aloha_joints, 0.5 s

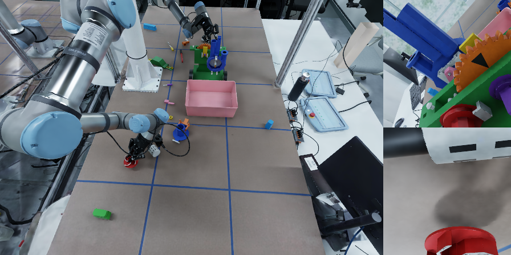R joints 24 -122 118 -87 128 17, 71 -687 70, -58 -40 -71, 57 -82 0, 23. L joints -39 -110 -85 -188 -103 31, 505 146 234, 37 -86 -34, -65 1 -76, 45. Camera 420 -1132 1012, -3 57 -82, 100 5 0
[-0.680, -1.928, -1.479, -3.282, -1.795, 0.538, 0.51, 0.413, -2.132, 2.054, -1.527, 2.234, 0.293, 0.26]

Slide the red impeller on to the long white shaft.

[-0.680, -1.928, -1.479, -3.282, -1.795, 0.538, 0.52, 0.756, -2.140, 2.420, -1.617, 2.123, 0.215, 0.00]
